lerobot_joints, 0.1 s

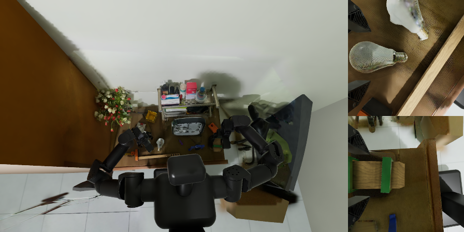R joints -41 -66 56 -98 23 -58 82, 289 -312 86, -18 3 -98, 10 100 1, 72. L joints -11 56 -30 -113 -38 -18 -86, 307 252 36, -5 -5 -100, -59 80 -1, 82. Camera 72 40 1344, 33 -1 -94, -4 -100 0
{"right_j1.pos": -41.3, "right_j2.pos": -66.2, "right_j3.pos": 55.8, "right_j4.pos": -98.0, "right_j5.pos": 22.7, "right_j6.pos": -57.7, "right_j7.pos": 81.9, "right_grip.pos": 70, "left_j1.pos": -10.8, "left_j2.pos": 55.6, "left_j3.pos": -29.9, "left_j4.pos": -112.7, "left_j5.pos": -37.8, "left_j6.pos": -17.9, "left_j7.pos": -85.6, "left_grip.pos": 80}

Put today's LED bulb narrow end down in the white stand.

{"right_j1.pos": -41.3, "right_j2.pos": -66.2, "right_j3.pos": 55.8, "right_j4.pos": -98.0, "right_j5.pos": 22.7, "right_j6.pos": -57.7, "right_j7.pos": 81.9, "right_grip.pos": 70, "left_j1.pos": -11.0, "left_j2.pos": 55.2, "left_j3.pos": -32.0, "left_j4.pos": -110.8, "left_j5.pos": -39.1, "left_j6.pos": -18.2, "left_j7.pos": -83.6, "left_grip.pos": 81}
